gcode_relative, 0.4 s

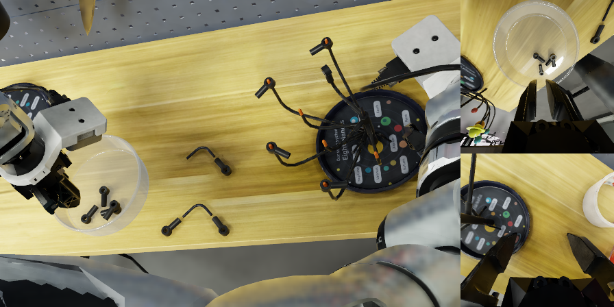R 332 -162 16, 42 24 -87, 59 -80 7, 82. L 209 250 58, -7 7 -100, -65 -76 0, 15. Camera -15 -215 697, 37 37 -85, 15 -93 -33

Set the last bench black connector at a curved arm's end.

T1 G91 G1 X-0.1 Y-0.4 Z0.0 A0.0 B0.0 C0.0 S81.8
T2 G91 G1 X-4.3 Y0.5 Z-1.5 A1.7 B2.5 C6.3 S18.2
